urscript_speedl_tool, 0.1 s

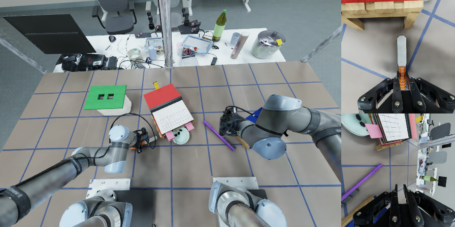R 275 604 266, -4 72 69, -4 -69 72, 21. L -237 792 139, 3 100 2, 43 0 -90, 21. Camera 810, -4 91 42, 100 5 0

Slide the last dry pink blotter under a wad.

speedl(in_tool([-0.010, 0.007, 0.002, 0.04, 0.00, 0.00]), a=5) # right
rq_move(192) # right
speedl(in_tool([0.000, 0.000, 0.000, 0.00, 0.00, 0.00]), a=5) # left
rq_move(255) # left
